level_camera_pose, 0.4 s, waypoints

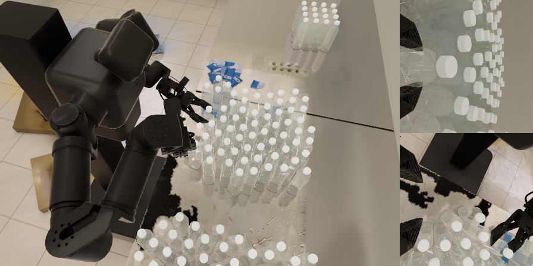R -75 824 472, -7 93 37, 98 0 19, 57. L 50 1011 751, 82 34 -46, -49 0 -87, 50. Camera 1148, 0 84 55, 100 0 0
R481706368493593537598500519057 L512753438582534454451500413050

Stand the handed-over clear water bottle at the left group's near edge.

R481706368493593537598500519058 L513754438582535455451500413065
